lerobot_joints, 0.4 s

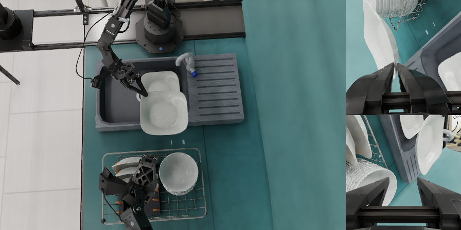R joints 26 -30 33 -38 56 -33, -38 -137 281, 23 70 -68, 21 65 73, 42. L joints -41 -9 35 69 70 -21, -61 107 227, 58 -68 -45, -29 35 -89, 3. Camera 14 -285 1275, 2 29 -96, 100 -6 0
{"right_j1.pos": 26.1, "right_j2.pos": -30.0, "right_j3.pos": 32.6, "right_j4.pos": -38.0, "right_j5.pos": 56.0, "right_j6.pos": -33.2, "right_grip.pos": 67, "left_j1.pos": -40.7, "left_j2.pos": -8.6, "left_j3.pos": 35.4, "left_j4.pos": 69.2, "left_j5.pos": 70.1, "left_j6.pos": -20.6, "left_grip.pos": 5}

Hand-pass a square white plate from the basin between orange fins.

{"right_j1.pos": 26.6, "right_j2.pos": -23.6, "right_j3.pos": 30.3, "right_j4.pos": -47.0, "right_j5.pos": 52.2, "right_j6.pos": -24.9, "right_grip.pos": 67, "left_j1.pos": -30.8, "left_j2.pos": -19.0, "left_j3.pos": 39.4, "left_j4.pos": 75.6, "left_j5.pos": 49.9, "left_j6.pos": -7.9, "left_grip.pos": 0}
